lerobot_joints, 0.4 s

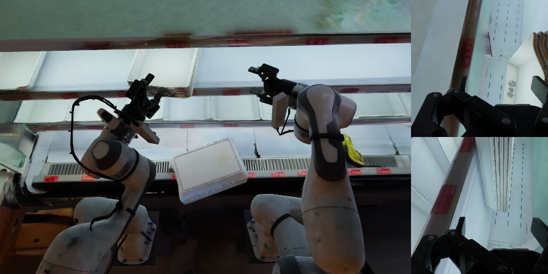R joints -9 -53 2 -152 80 123 -1, 422 -188 547, 62 74 -25, 17 19 97, 88. L joints -10 -70 -15 -160 -135 157 24, 366 126 601, 81 -56 19, 12 -16 -98, 88. Camera -149 -26 1181, 47 0 -88, -2 -100 -1
{"right_j1.pos": -9.5, "right_j2.pos": -53.3, "right_j3.pos": 2.0, "right_j4.pos": -151.5, "right_j5.pos": 79.8, "right_j6.pos": 123.0, "right_j7.pos": -1.3, "right_grip.pos": 100, "left_j1.pos": -9.5, "left_j2.pos": -69.5, "left_j3.pos": -15.5, "left_j4.pos": -159.6, "left_j5.pos": -135.1, "left_j6.pos": 157.0, "left_j7.pos": 24.2, "left_grip.pos": 100}

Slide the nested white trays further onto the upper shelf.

{"right_j1.pos": -9.5, "right_j2.pos": -53.3, "right_j3.pos": 2.0, "right_j4.pos": -151.5, "right_j5.pos": 79.8, "right_j6.pos": 123.0, "right_j7.pos": -1.3, "right_grip.pos": 100, "left_j1.pos": -11.0, "left_j2.pos": -68.1, "left_j3.pos": -15.9, "left_j4.pos": -162.2, "left_j5.pos": -130.5, "left_j6.pos": 159.4, "left_j7.pos": 25.3, "left_grip.pos": 100}
